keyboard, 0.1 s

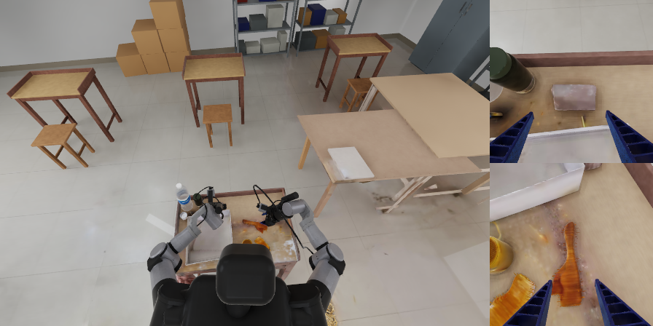R 88 1200 528, -59 79 16, 26 1 97, 51. L -203 1180 611, -9 75 66, 99 3 10, 86. Camera 1303, -1 78 62, 100 1 0

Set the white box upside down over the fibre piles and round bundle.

R> d15 r3 s1 L> x1
